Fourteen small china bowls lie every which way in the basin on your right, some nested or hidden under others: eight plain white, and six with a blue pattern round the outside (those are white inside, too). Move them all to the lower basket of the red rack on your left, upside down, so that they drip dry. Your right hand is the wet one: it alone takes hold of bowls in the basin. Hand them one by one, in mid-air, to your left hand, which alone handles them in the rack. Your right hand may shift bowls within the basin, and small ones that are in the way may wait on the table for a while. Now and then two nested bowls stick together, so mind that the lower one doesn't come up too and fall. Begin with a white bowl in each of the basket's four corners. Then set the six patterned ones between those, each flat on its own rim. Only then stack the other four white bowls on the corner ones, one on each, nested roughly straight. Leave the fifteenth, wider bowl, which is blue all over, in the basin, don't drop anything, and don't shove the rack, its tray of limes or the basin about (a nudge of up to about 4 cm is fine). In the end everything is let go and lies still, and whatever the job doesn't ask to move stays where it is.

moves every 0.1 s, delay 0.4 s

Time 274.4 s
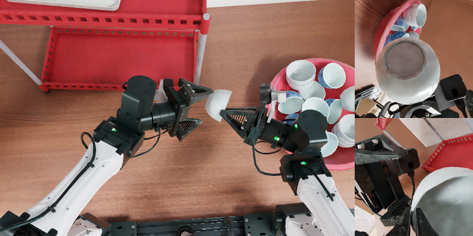C571 R524662315410508543535571561004 L516664319588536532520412543096

L504515506497495501500
L504511506498496501500
L503507507499496501500
L502506507499496501500
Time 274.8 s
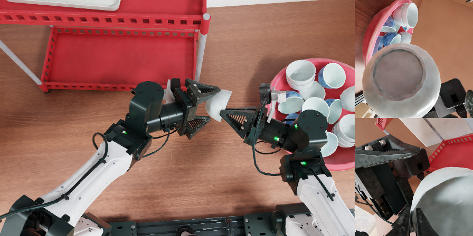C571 R524662315410508543535571561004 L521666320589530534515410540096

L502502507500496500500
L502502506501497500500
L501503503499498501500
L501504499498500501500
